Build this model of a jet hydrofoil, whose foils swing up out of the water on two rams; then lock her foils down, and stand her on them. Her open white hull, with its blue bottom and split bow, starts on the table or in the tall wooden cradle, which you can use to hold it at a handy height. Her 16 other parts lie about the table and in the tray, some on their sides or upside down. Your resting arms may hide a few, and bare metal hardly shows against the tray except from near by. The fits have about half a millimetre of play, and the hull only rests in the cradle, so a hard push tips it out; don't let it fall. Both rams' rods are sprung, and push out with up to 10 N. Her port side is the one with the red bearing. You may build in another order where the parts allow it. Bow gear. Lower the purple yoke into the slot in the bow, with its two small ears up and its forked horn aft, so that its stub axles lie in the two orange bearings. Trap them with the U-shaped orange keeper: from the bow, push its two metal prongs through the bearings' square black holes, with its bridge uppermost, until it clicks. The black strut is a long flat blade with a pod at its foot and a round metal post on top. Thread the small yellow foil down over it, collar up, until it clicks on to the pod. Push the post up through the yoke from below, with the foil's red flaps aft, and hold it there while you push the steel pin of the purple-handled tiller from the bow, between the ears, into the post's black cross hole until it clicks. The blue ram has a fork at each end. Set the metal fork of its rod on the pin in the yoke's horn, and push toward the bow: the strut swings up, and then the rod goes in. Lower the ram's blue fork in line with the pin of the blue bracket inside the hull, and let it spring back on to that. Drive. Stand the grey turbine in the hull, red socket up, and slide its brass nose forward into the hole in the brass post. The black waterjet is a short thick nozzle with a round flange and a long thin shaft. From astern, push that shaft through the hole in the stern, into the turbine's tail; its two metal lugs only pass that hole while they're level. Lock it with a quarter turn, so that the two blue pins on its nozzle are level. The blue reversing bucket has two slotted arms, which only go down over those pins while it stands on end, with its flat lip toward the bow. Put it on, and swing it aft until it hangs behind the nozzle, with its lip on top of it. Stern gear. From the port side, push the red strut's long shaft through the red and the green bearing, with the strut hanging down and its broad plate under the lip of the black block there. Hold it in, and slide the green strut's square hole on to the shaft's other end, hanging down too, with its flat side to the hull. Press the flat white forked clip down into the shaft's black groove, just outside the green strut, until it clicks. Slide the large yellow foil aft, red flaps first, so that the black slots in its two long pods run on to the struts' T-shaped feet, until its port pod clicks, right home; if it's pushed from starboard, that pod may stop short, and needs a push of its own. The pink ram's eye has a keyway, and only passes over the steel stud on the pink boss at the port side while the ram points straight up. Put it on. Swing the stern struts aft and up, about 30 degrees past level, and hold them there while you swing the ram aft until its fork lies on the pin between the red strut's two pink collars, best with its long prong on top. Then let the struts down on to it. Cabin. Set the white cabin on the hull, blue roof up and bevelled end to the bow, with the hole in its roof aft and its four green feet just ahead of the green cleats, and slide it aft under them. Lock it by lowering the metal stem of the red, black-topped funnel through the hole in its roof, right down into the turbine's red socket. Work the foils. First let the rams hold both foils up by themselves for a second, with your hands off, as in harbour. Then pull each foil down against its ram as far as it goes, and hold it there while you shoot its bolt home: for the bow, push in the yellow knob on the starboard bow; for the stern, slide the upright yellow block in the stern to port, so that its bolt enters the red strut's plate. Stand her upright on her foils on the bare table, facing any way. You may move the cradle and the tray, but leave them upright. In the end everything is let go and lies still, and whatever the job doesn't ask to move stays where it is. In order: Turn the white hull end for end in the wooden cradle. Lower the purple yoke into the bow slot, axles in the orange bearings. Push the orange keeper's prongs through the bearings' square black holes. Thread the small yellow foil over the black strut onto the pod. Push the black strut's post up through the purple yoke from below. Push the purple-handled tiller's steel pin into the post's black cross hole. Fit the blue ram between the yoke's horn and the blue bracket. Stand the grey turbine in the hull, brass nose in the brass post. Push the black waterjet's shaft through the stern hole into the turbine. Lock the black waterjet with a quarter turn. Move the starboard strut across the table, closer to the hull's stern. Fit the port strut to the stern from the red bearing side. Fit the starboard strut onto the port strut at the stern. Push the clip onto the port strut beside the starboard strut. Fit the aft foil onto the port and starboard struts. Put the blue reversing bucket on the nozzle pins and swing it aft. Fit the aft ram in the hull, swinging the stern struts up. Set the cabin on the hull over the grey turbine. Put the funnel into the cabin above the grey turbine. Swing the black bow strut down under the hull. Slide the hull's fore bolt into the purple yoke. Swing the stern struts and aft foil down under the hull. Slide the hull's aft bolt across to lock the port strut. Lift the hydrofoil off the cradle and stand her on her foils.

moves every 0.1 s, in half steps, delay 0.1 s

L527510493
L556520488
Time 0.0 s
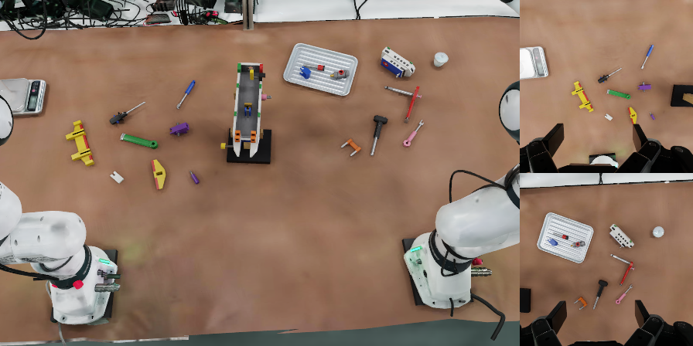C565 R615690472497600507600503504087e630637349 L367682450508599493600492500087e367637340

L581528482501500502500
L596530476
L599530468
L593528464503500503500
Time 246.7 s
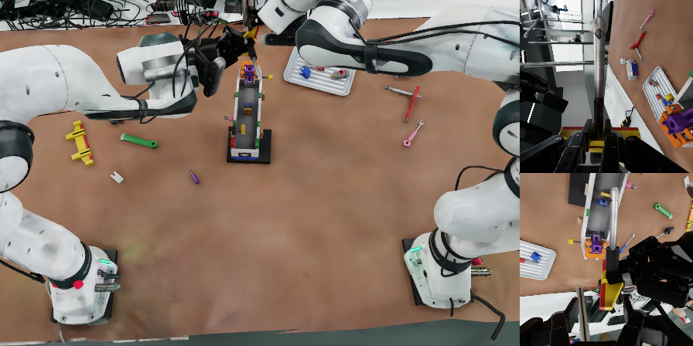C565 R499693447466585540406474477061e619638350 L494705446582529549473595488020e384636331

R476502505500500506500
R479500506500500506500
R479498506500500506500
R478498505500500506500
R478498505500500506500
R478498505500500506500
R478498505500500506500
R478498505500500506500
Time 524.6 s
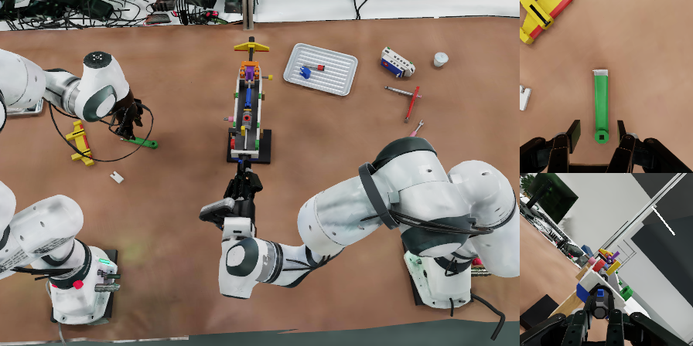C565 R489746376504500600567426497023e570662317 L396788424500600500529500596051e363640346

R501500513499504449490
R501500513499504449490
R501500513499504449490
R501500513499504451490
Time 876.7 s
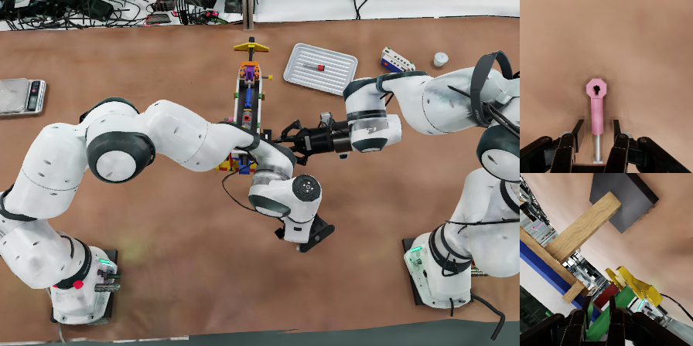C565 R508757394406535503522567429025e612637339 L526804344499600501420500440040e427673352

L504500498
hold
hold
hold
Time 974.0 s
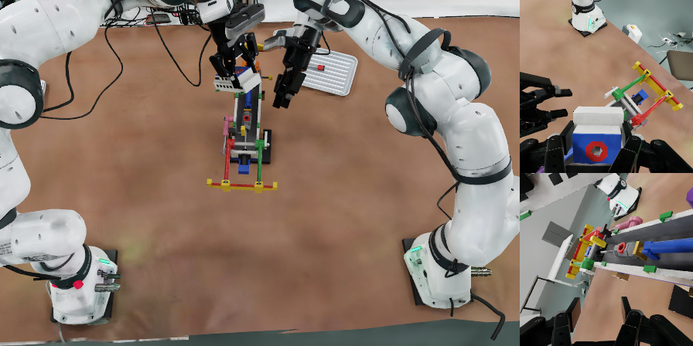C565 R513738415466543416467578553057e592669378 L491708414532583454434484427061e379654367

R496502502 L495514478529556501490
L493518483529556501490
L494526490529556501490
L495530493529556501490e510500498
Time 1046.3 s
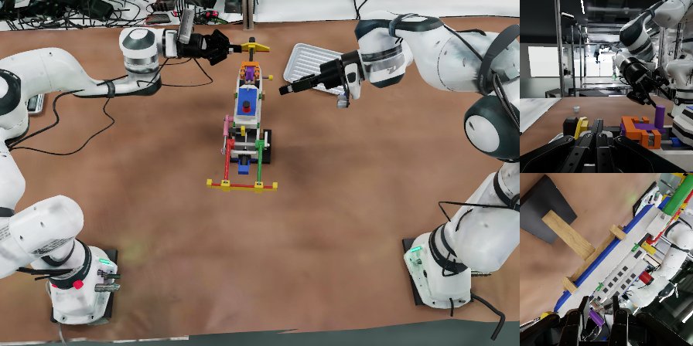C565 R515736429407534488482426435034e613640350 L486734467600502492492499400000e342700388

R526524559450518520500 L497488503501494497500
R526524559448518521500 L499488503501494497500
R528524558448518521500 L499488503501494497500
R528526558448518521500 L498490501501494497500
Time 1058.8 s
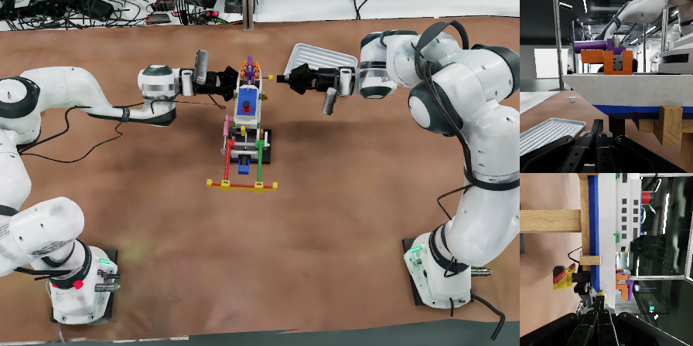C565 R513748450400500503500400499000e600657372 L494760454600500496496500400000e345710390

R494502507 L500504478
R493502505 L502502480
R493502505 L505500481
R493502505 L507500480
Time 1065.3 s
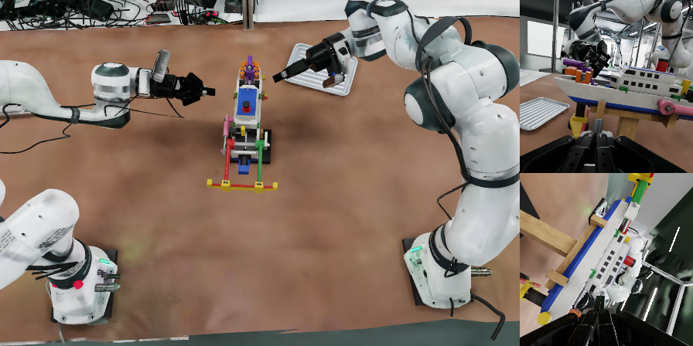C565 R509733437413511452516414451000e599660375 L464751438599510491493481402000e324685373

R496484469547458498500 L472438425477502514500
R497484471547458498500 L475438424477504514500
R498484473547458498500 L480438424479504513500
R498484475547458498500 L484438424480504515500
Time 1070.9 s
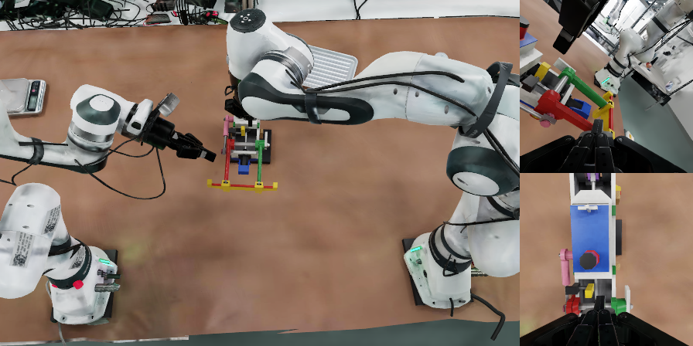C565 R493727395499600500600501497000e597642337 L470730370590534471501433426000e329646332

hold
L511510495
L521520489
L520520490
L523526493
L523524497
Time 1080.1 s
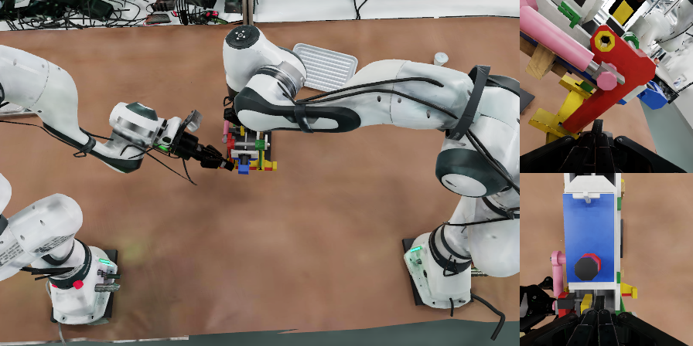C565 R492737396501600501600499497000e594644338 L480763380589535471502434425000e356650361

R506490498 L503490512
R506490498 L503490512
R505490496 L503490512
R505492496 L503490512
R505494496 L503490512
R505498496 L503490512
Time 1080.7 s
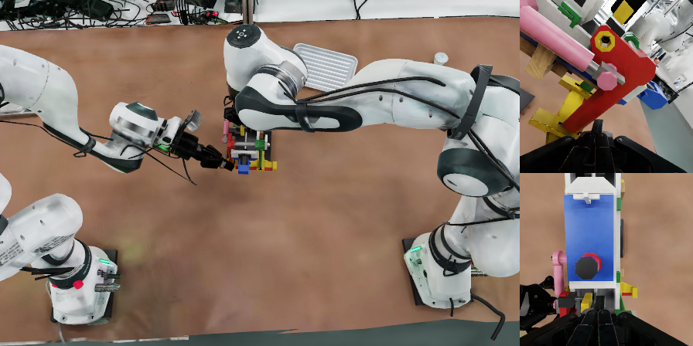C565 R492736396501600501600499497000e594644338 L480763380589535471502434425000e356650361

R506498498 L503490512
R504500498 L503490512
L503490512
L503490512
L503490512
R497498499 L503490512
R496498500 L503490512
R492498501 L503490512
R490498502 L503490512
R486498502 L503490512
R482498503 L503490512
R480498504 L503490512
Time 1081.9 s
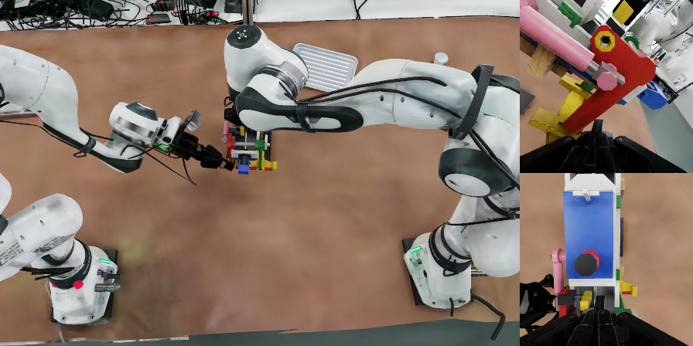C565 R492736395501600501600499497000e595644337 L480763380589535471502434425000e356650361

R477498507 L503490512
R475498508 L503490512
R473500509 L503490512
R473502507 L503490512
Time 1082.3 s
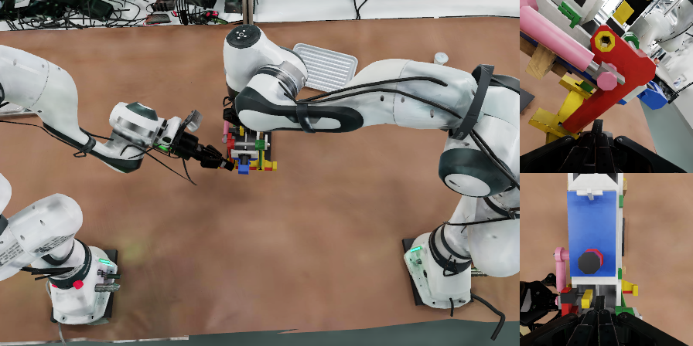C565 R492735395500600501600500498000e595644337 L480763380589535471502434425000e356650361

R471504508 L503490512
R469506508 L503490512
R469508508 L503490512
R469510508 L503490512
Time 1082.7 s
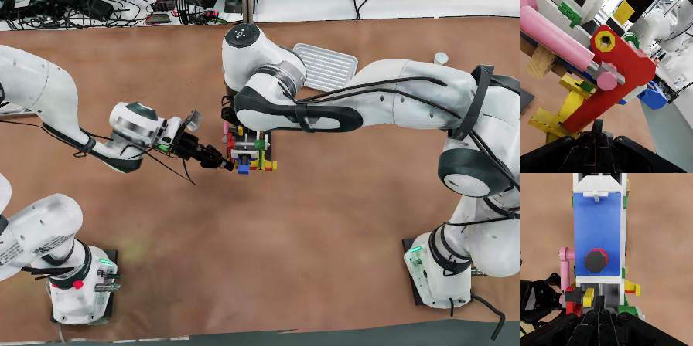C565 R490735395499600501600501498000e594644337 L480763380589535471502434425000e356650361

R469510508 L503490512
R469508508 L503490512
R468508507 L503490512
R472508505 L503490512
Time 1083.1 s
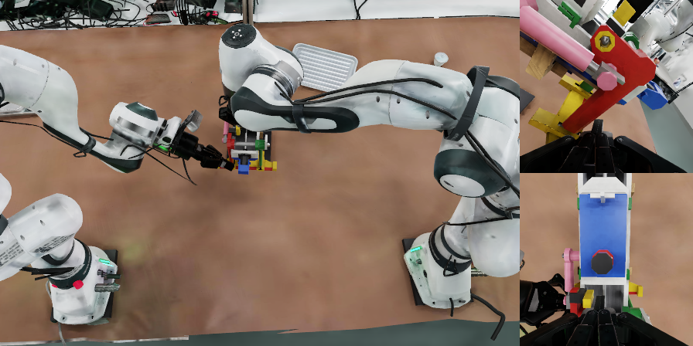C565 R489735395500600502600500498000e593645338 L480763380589535471502434425000e356650361

R472508505 L503490512
R472508505 L503490512
R472508505 L503490512
R472508505 L503490512
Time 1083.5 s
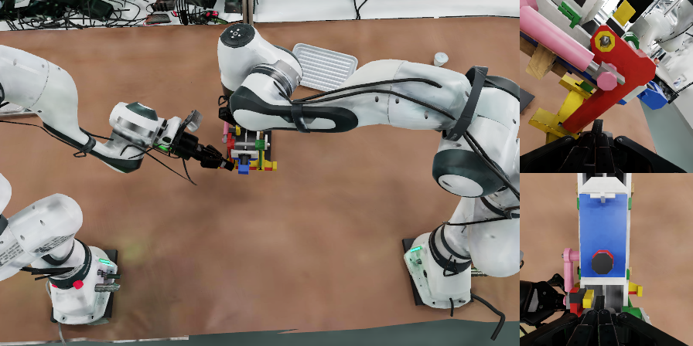C565 R489735395500600502600500498000e592645338 L480763380589535471502434425000e356650361

R472508505 L503490512
R500500500500500500500 L503490512
R500500500 L503492512
L502492510
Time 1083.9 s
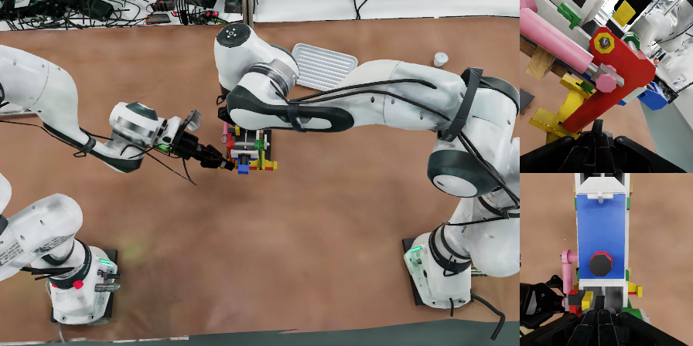C565 R489735396502600501600498497000e591646338 L480763380589535471502434425000e356650361

L502492510
R506482498501500502540 L500482494
R510466498501500502540 L496474480498498496500
R510446498501500502540 L479466480
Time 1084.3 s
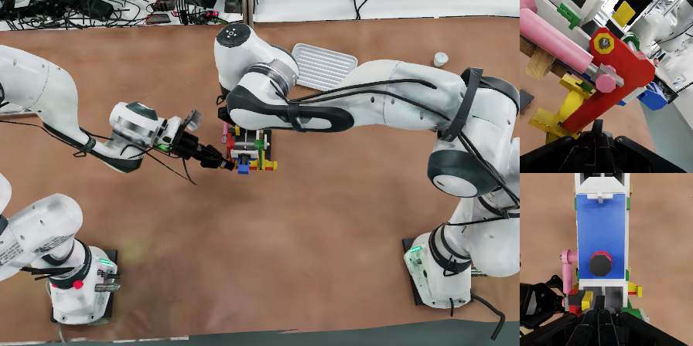C565 R489735396503600501600497497007e591646338 L480763379589534471501434425000e356649360

R506428498501500502540 L459468484
R500412500502498504540 L440476490
R499406503503498503540 L429484495
R508426520500500500537 L424492494501500508500
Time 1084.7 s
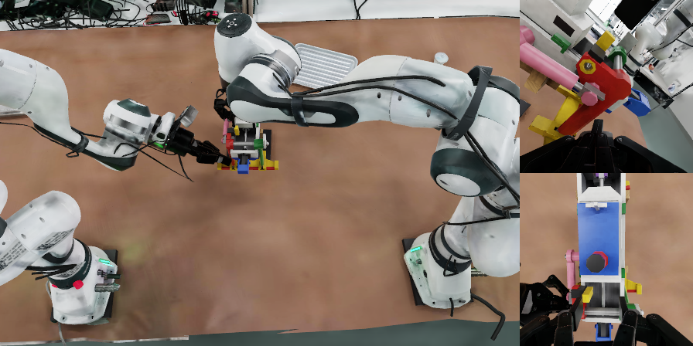C565 R489728396502600501600498497057e592645338 L477756381591530472499433426000e353647356

R516446539499500498525 L424498488501504508500
R520466559499500498512 L425504481500506511500
R515482569 L428506477498506512500e529460428
R511492573 L431506479497504510500
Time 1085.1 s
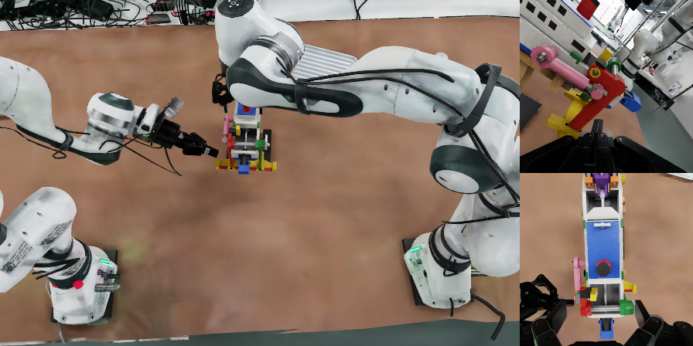C565 R489721401501600502600499495087e592646340 L468751385592529473499434425000e350643348

R503496572 L432506480497504510500
R501496571497496499500 L447516476497504510500
R500496569497496499500 L465520471497504510500
R499510556497494499500 L482524466497504510500
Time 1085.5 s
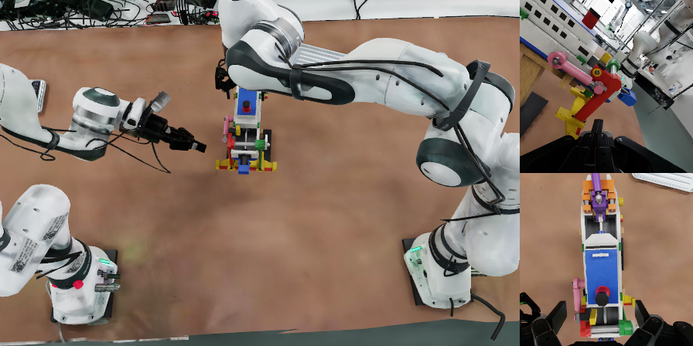C565 R490721412501600502600499494087e589648344 L460749387592530474500434425000e349640341

R500522543497494499500 L491526463497506510500
R502520525497494499500 L492526464497506510500
R500522511497494499500 L491528467497506510500
R498520505498494501500 L489526468497504508500
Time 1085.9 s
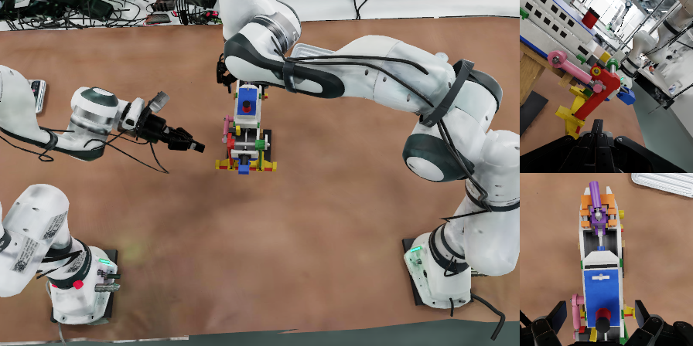C565 R491726419502600501600498493087e586652347 L460748387592530474500434425000e349640340

R497518503499492503500 L489526468497504508500
R499518503501492502500 L490526470497504508500
R501510502501494502500 L490526470497504508500
R503510501499494503500 L490526470499504507500
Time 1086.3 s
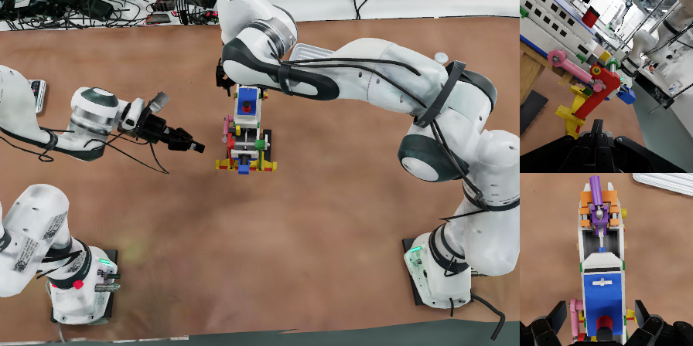C565 R490730419503600500600497493087e585653348 L460749387592530473500434425000e349640340

R504508498499494503500 L490526470499504507500
R504510498499494503500 L490526470499504507500
R506514498500494504500 L490526470499504507500
R506512498500494504500 L490524470499504507500
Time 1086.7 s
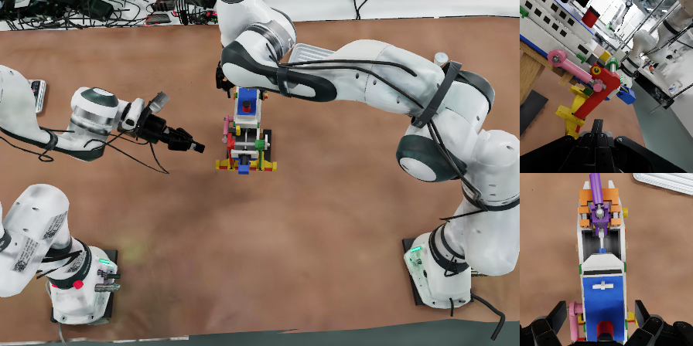C565 R490732419503600500600497493087e584654348 L459749386591530473500434425000e349640340

R506508498499494503500 L491522473499504507500
R507500495499494503500 L492516481500504504500
R505494496499494503500 L495510489
R505494496499494503500 L497506493
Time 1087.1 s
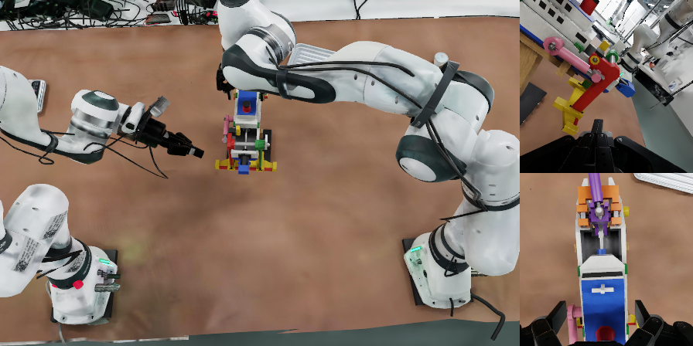C565 R490734419503600500600497493087e584654348 L459751384590532472501433425000e351639339

R505494496499494503500 L498504494
R505494496499494503500 L498504494
R505492496499494503500 L498504494
R505494496499494503500 L498504494
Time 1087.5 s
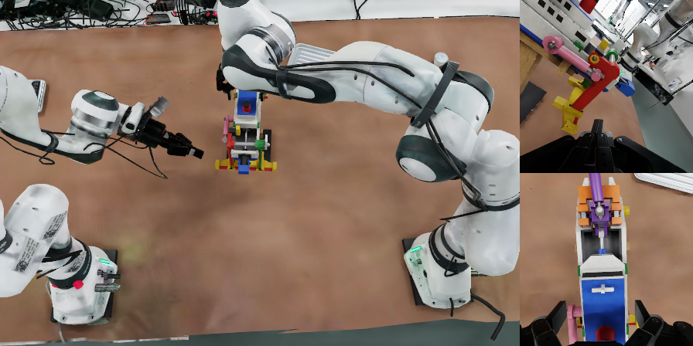C565 R490734419503600500600497494087e584654348 L459751383590532471500433426000e352639339

R506494498 L498504496
R506494498 L498504496
R506494498 L498504496
R506494498 L498504496
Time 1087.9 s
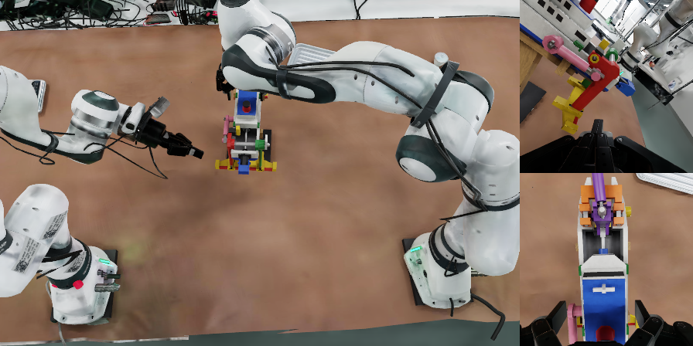C565 R490734419503600500600497495087e584654348 L459751383590533471500433426000e352639339

R506494498 L498504496
R507494497 L498504496
R507494497 L498504496
R507492497
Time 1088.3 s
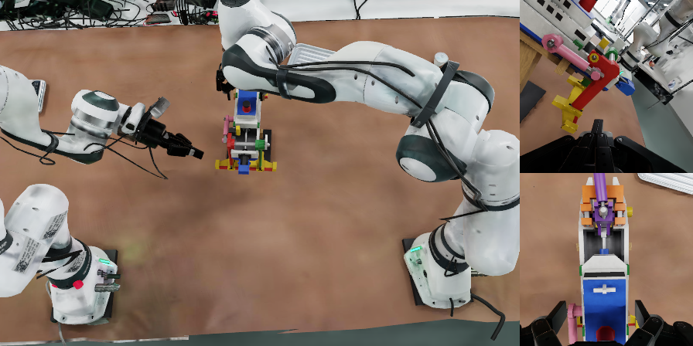C565 R490734419502600500600498496087e584654348 L458751383590533471500433426000e352639339

R507494497
R506494498
R506494498
R506494498
R505494496
R505496496
R505496496
R503496497
R503498497
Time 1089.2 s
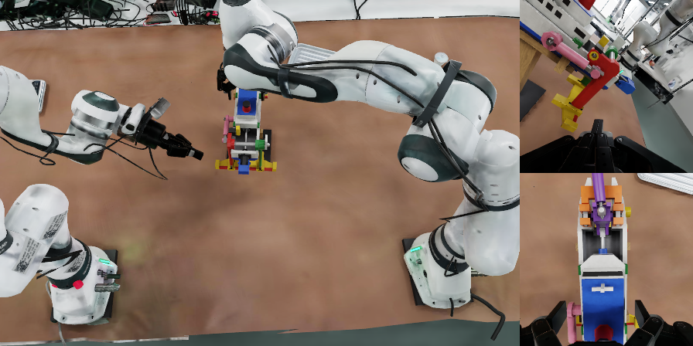C565 R490734419502600500600498496087e585653348 L458752383590533471500433425000e353639339

R503498497
R504516498
R504534498501500502500
R506548498
R505552496
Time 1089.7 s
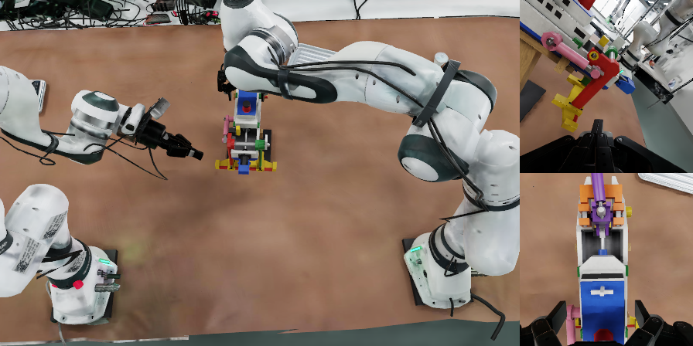C565 R490736420501600500600499496087e585653348 L458752383590533471500433425000e353639339

R503544492499500503500
R501534493
R500526494
R500522494
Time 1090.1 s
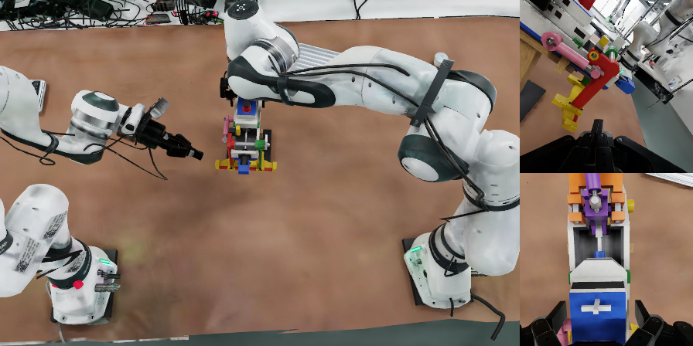C565 R491743420500600500600500496087e584653348 L458752383590533471500433425000e353639339

R498518494
R498518494
R497518497
R497518497
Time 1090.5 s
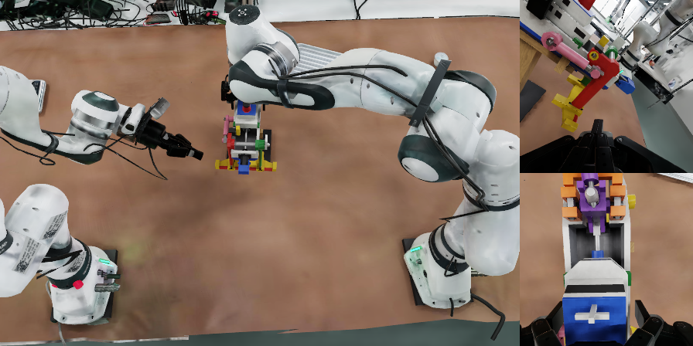C565 R491746419500600500600500496087e584653348 L458752383590533471500433425000e353639339

R495514498
R496508500
R496506500
R494504500
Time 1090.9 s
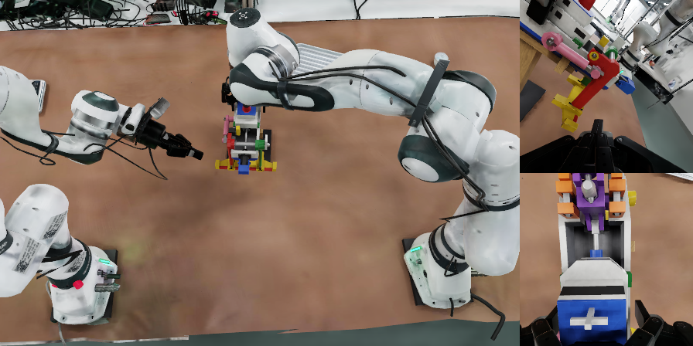C565 R491748419500600500600500496087e584653348 L458752383590533471500433425000e353639339

R494504500
R494504500
R494504500
R494504500
R496504500
R496504502
R497502503
R497502503
R497502503
R497502503
R497502503
R497502503
R497502503
R497502503
R497502503
R497502503
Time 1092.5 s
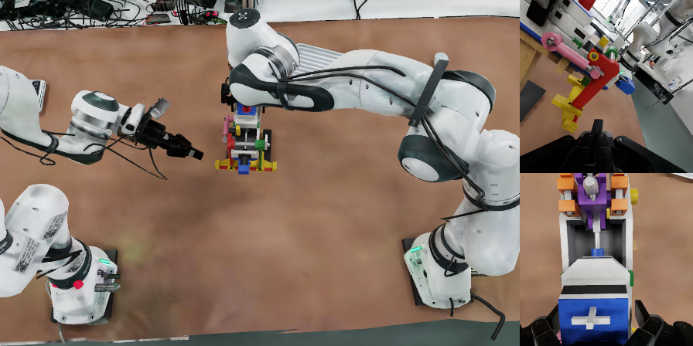C565 R491748419500600500600500496087e584653348 L458752383590533471500433425000e353639339

hold
hold
R499498503
hold
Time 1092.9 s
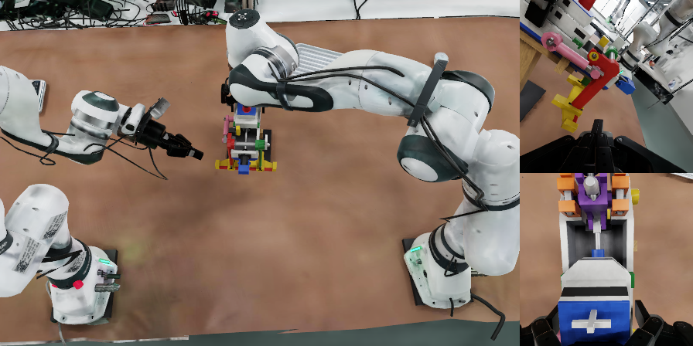C565 R491748419500600500600500496087e584654348 L458752383590533471500433425000e353639339

hold
R500498500500500500460
R500498500500500500460
R499498498500500500460
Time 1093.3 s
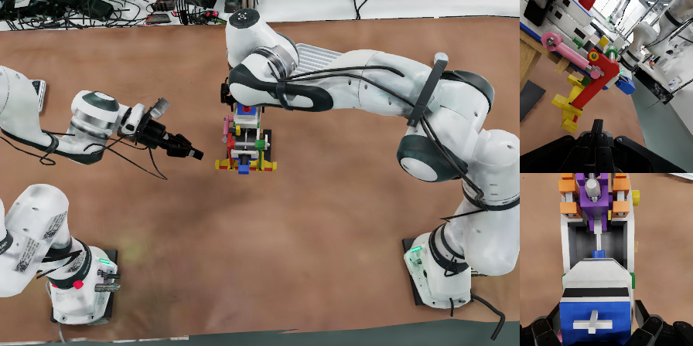C565 R491748419500600500600500496082e584654348 L458752383590533471500433425000e353639339

R499498498500500500460
R500498500500500500460
R499498498500500500460
R499498498
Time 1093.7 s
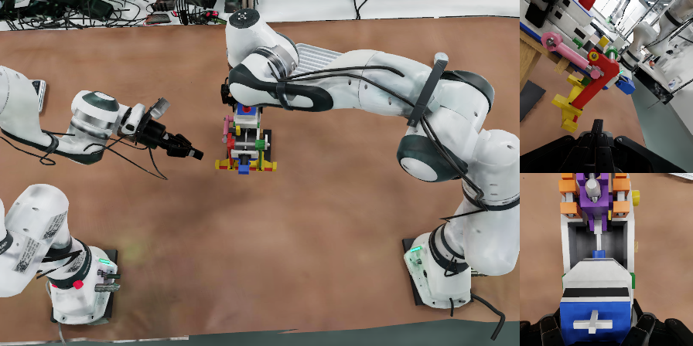C565 R491748419500600500600500496077e584654348 L458752383590533471500433425000e353639339

R500498500
R500498500
R499498498
R499498498
R499498498
R499498498
R500498500
R499494498
R500490500
R501480497
R501470497
R501458497
R501448497
R501438497
R502430499
R500432500
R502438499
R502444499
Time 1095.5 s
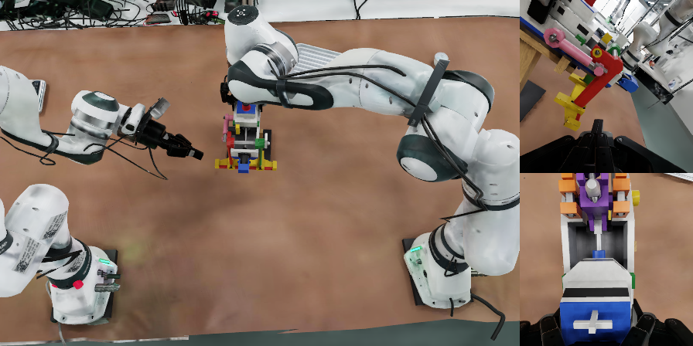C565 R490746419500600500600500496077e584654348 L458752383590533471500433425000e353639339

R504450498
R506452500
R506452500
R504452500
R504452500
R504452500
R504452500
R504452500
R504454500
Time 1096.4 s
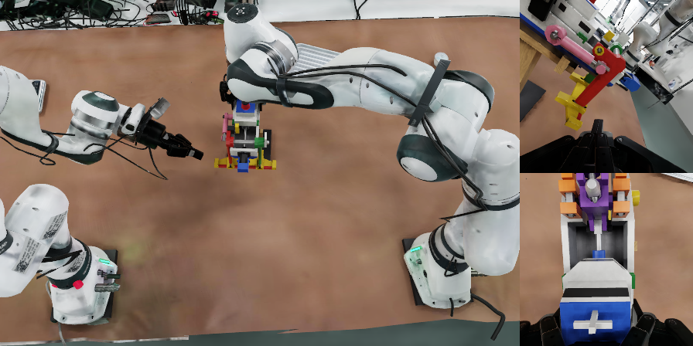C565 R490744419500600499600500496077e584654348 L458752383590533471500433425000e353639339

R506464500
R509476496
R511488495
R511494495
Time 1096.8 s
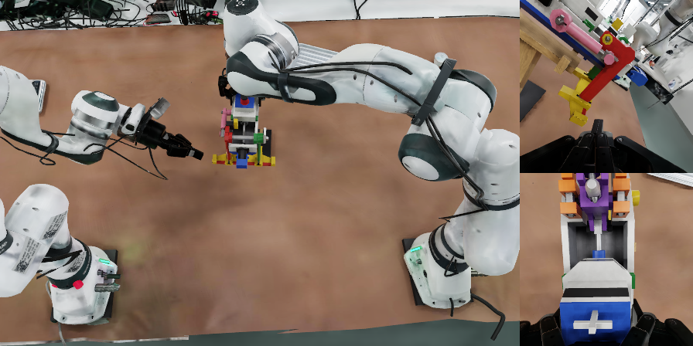C565 R489740420499600500600501496077e585653348 L458752383590533471500433425000e353639339

R509496496
R509496496
R509496496
R509496496
R512496502
R514498507
R515498511
R515500516
R542500509
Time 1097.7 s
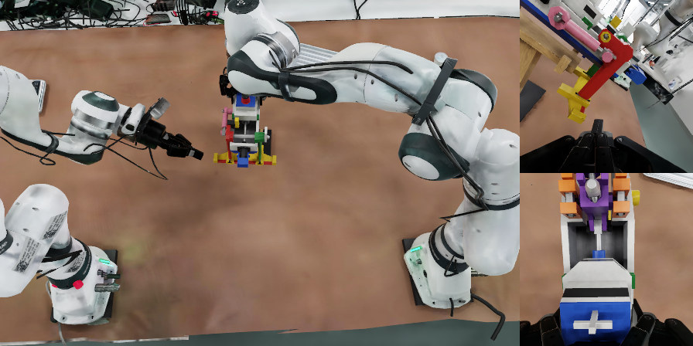C565 R491740421500600500600500496077e585653349 L458752383590533471500433425000e353639339

R569500504
R564500498
R579498492
R587496491
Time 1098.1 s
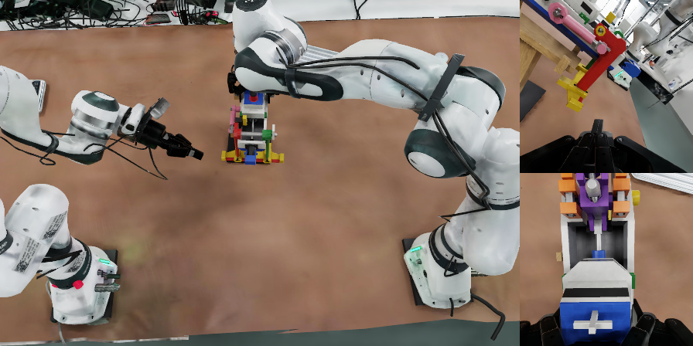C565 R497740422501600499600499495077e588651349 L458752383590533471500433425000e353639339

R570498491502496506490
R578498490502496506490
R587500491
R568502492
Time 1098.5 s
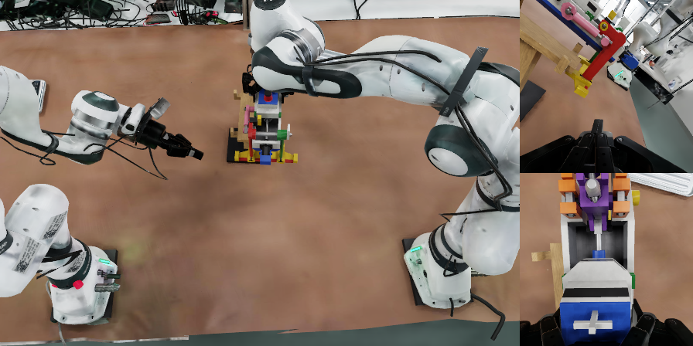C565 R507739422501600499600499495077e595645346 L458752383590533471500433425000e353639339

R578502490
R585500491
R566500493
R575498493
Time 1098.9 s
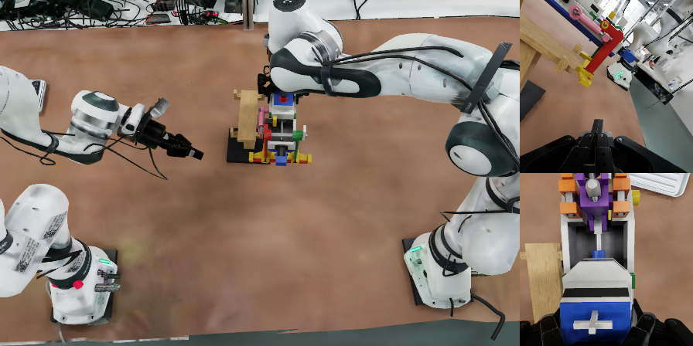C565 R518740422502600499600498495077e603641344 L458752383590533471500433425000e353639339

R583498492
R564498493
R571510493
R574522491502498506490
